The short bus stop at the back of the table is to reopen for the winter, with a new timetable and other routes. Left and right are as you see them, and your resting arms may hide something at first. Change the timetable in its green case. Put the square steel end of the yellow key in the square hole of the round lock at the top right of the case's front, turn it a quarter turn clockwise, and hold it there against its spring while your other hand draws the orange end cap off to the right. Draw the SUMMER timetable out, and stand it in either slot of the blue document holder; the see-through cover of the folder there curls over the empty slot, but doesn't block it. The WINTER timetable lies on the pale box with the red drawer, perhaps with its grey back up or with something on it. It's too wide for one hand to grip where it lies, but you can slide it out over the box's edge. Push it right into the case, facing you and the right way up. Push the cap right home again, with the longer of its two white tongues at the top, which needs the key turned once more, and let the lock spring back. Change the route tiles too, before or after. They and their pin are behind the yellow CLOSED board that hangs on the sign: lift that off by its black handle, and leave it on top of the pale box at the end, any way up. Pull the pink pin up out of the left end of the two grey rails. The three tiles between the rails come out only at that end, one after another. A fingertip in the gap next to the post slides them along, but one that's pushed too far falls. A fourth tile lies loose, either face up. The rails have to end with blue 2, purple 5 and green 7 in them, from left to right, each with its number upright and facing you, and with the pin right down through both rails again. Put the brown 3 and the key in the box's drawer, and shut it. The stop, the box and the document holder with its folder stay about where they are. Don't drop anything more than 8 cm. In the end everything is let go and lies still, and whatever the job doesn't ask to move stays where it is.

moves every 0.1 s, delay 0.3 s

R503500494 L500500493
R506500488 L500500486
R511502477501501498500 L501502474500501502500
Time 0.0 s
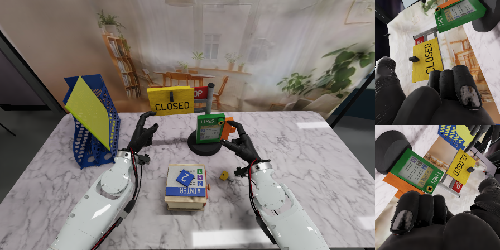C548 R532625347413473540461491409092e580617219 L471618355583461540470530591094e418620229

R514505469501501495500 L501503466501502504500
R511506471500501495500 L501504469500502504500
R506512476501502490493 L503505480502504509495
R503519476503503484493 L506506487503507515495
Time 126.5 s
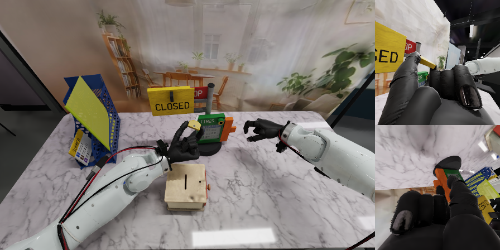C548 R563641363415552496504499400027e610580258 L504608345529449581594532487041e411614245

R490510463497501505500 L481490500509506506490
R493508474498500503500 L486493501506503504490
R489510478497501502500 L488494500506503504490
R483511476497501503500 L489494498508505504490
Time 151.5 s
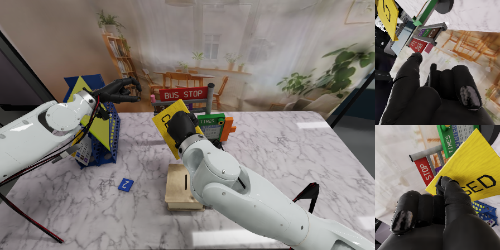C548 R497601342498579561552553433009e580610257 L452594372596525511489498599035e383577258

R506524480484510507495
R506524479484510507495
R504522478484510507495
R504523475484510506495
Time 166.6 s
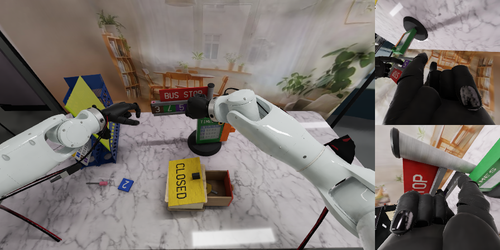C548 R508611378508577563597508477054e588589277 L448617365579559515479503598020e382580252

L504493512500505499500
L503494510500504499500
L504496507500504499500
L503496507501503499500
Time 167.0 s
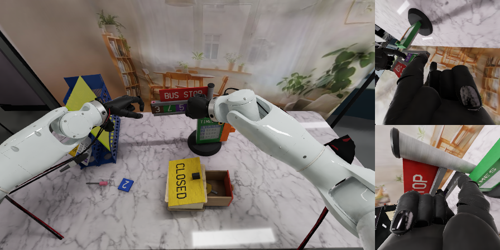C548 R508611378508577563597508477054e588589277 L451614369584554511484504599020e385583256

L503496507500504500500
L502497507500505500500
L501496506
L500499503
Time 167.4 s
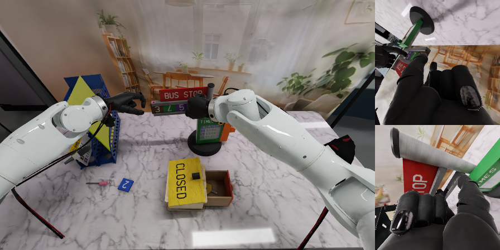C548 R508611378508577563597508477054e588589277 L453612372585553507490504599020e387583260

hold
hold
hold
hold
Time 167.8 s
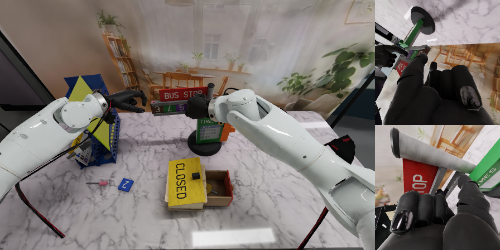C548 R508611378508577563597508477054e588589277 L453612374585553504493504600020e389583262

L507501501
L513502501
L517503501
L517502501
L515502501
L512501500
L508500500
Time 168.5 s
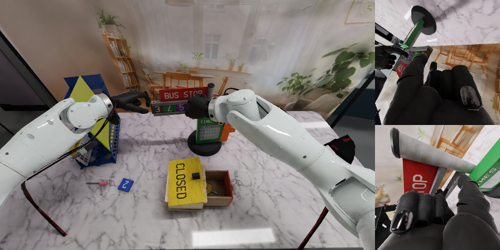C548 R508611378508577563597508477054e588589277 L457613374585553504493504600020e390584263

L507500500
L508501501
L509501501
L508501501
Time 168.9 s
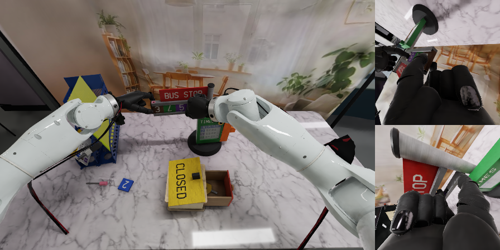C548 R508611378508577563597508477054e588589277 L461613374585553504493504600020e392585265

L505500501
L502500500
hold
L500499500500499500478
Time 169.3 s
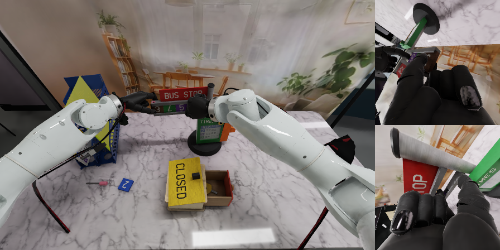C548 R508611378508577563597508477054e588589277 L464614375585553503494504600020e393586265

L500500500500499500478
hold
hold
hold
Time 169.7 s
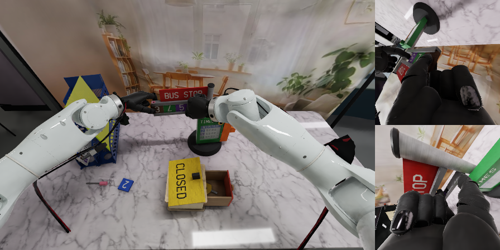C548 R508611378508577563597508477054e588589277 L465614375585553504493504600007e393586266

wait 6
L496500500
L492500499
L484500499
L481499498
L484500499
L487500499
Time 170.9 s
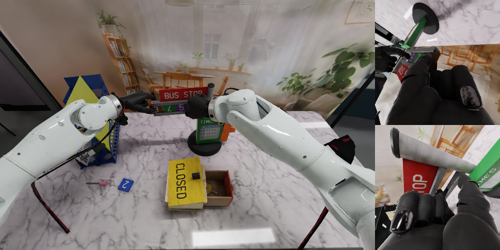C548 R508611378508577563597508477054e588589277 L463614374585553504493504600007e392586265

L489499499
L488499500
L490499500
L492500500
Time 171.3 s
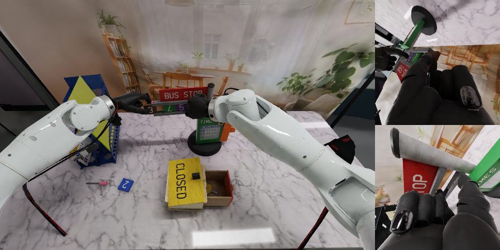C548 R508611378508577563597508477054e588589277 L457614374585553504493504600007e390585263

L493500500
L492499500
L492499500
L495499500
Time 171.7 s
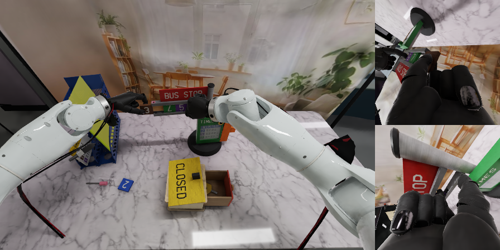C548 R508611378508577563597508477054e588589277 L454614373585553504493504600007e389584262

L498499500
hold
hold
hold
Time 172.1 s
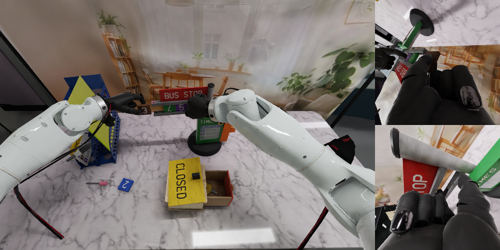C548 R508611378508577563597508477054e588589277 L452614373585553504493504600007e388584261

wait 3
R497500499 L499500496500498500497
R494500499 L498501492500495500497
R488500498 L500504478502491500497
R485500498 L503506467503487501497
R490500498 L504507473501493501497
R493500498 L515505476504501503497
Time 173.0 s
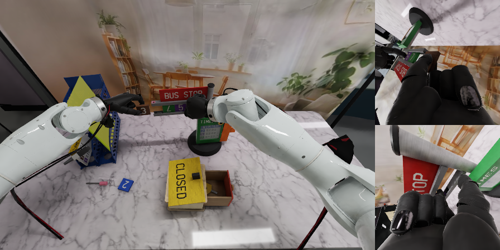C548 R507611378508577563597508477054e587589277 L451613371585553510487503599007e386583258

R492500499 L521502477509503504497
R489500498 L529504471510504504497
R492501498 L519506479505502503497
R493501499 L520505480506503503497
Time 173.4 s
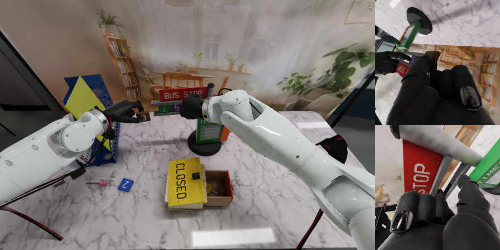C548 R504611377509577563597508477054e585590278 L453615363582554519478498598007e382583250

R492501499 L524503478509504504497
R490501498 L531506472509506504497
R494501499 L521505481506504503497
R495501499 L521505482505504503497
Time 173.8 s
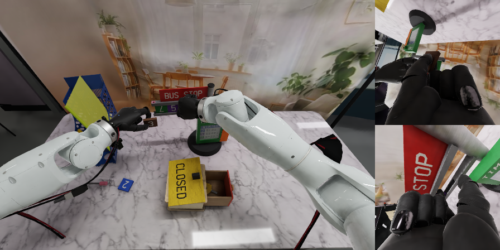C548 R500611377508577564597509477054e583590279 L461615355580556523482485597007e381583246

R496501499 L525504479506504505497
R495500499 L532505474507506506497
R497500499 L523503481505504504497
L523505483502504505497
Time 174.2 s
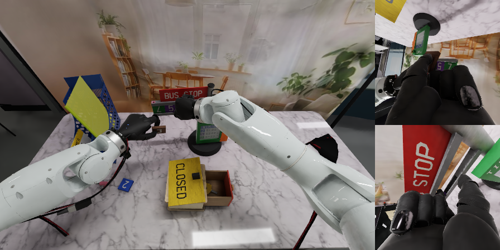C548 R497611376508577563597509477054e581591279 L471616347577559525490472596007e381585245

L528506481502505508497
L535505478503507508497
L525502485502505505497
L524505487499505507497
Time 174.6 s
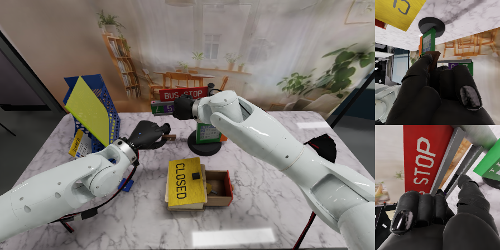C548 R496611376508577564597509477054e581591280 L481619339573564524499466594007e383587246

L528507486498506511497
L532504485499506510497
L532504486498506511497e519511520
L534507485496507513497
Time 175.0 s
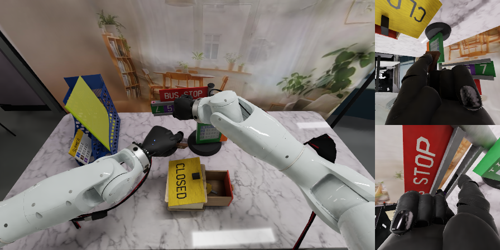C548 R496611376508577563597508477054e581591280 L491622333566573519510467594007e386590250

L530504487497506509497
L530504488498506509497
L531508488497506513497
L529505489497505510497
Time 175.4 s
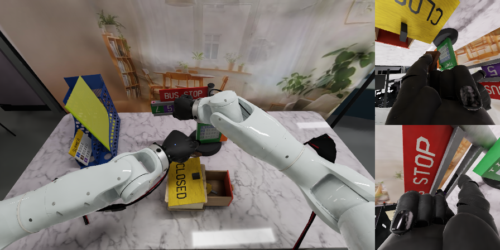C548 R496611376508577563597508477054e581591280 L503625328554584510523474594007e394593259

L529504489497505510497
L530509488496506513497
L529506489498506510497
L524513492499504508497
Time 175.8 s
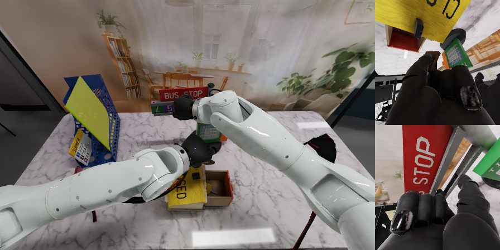C548 R496611376508577563597508477054e581591280 L513629323540591501533484593007e404594268

L521524492498504508497
L515519493498503505497
L507518496
L503524499500501501497
